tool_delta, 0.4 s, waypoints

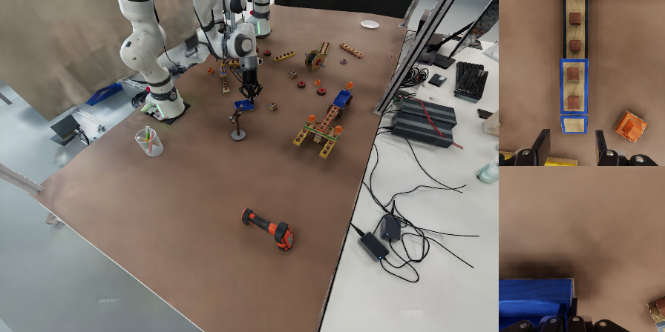R 2 728 913, 9 92 -38, 97 1 24, 5. L -187 675 1263, 0 100 -2, -98 -1 -19, 46. Camera 765, -1 83 56, 100 2 0

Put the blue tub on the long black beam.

R500499502500500500497 L500500500500500500499
